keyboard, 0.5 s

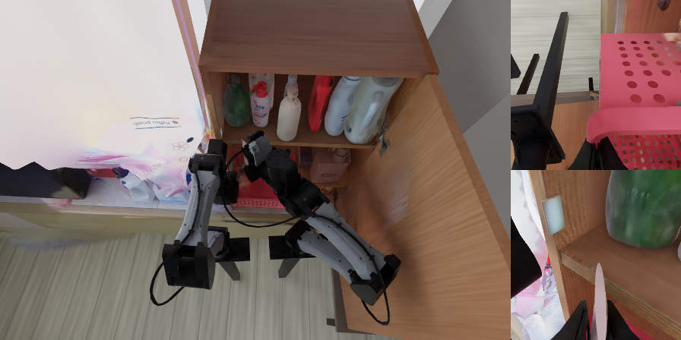R -35 677 418, -57 27 77, 80 -2 60, 12. L -77 835 336, 28 96 4, 5 -6 100, 4. Camera 972, -1 89 46, 100 1 0

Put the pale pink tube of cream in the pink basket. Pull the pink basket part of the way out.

R> w1 x7 L> x4
